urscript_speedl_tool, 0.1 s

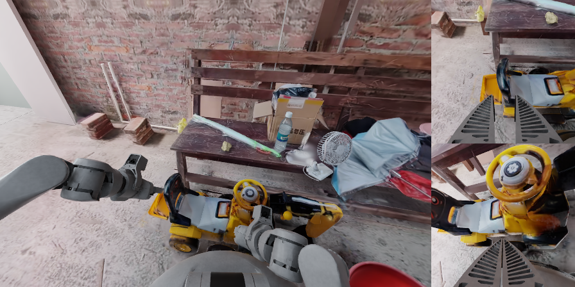R 88 672 339, -19 82 54, 93 33 -17, 0. L -239 557 443, 10 82 56, 98 0 -18, 42. Base. Camera 1059, 0 60 80, 100 0 0

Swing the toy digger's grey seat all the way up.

speedl(in_tool([-0.056, -0.048, 0.115, -0.10, -0.18, -0.02]), a=5) # right
rq_move(255) # right
speedl(in_tool([0.000, 0.000, 0.000, 0.00, 0.00, 0.00]), a=5) # left
rq_move(163) # left
set_base([0.000, 0.000, 0.00])
